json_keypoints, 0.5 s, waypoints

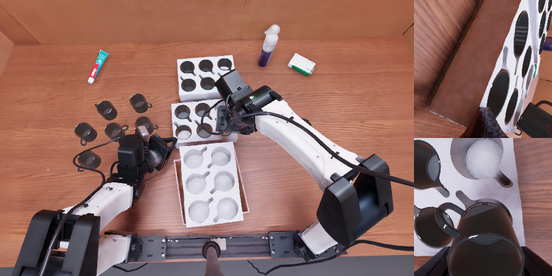R 345 -43 119, 23 14 -96, -8 -98 -17, 51. L 313 131 66, 65 -54 -53, 40 -35 85, 0. Camera 64 30 795, 33 -1 -94, -2 -100 0
{"right": {"points": [317.6, -59.9, 234.3, 347.6, -7.9, 124.6, 342.0, -77.3, 112.9]}, "left": {"points": [235.1, 195.7, 130.0, 317.3, 127.0, 74.9, 309.3, 134.0, 58.0]}}

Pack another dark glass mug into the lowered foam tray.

{"right": {"points": [319.8, -60.0, 220.6, 345.2, -17.1, 107.8, 340.3, -73.6, 99.7]}, "left": {"points": [233.7, 195.4, 128.0, 314.7, 127.8, 70.1, 306.2, 134.8, 53.4]}}
